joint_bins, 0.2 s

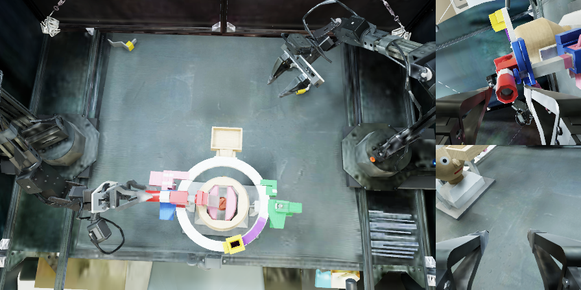R joints -60 6 33 63 77 -114, 158 -153 151, -54 68 -49, 84 51 -21, 45. L joints -60 -8 62 117 73 -39, -159 150 233, -1 -100 3, 33 -3 -94, 41. Camera -254 -10 1008, 27 1 -96, 4 -100 0

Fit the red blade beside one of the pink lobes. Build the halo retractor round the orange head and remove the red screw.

105 116 145 111 104 113 198 128 125 127 127 125 52 179
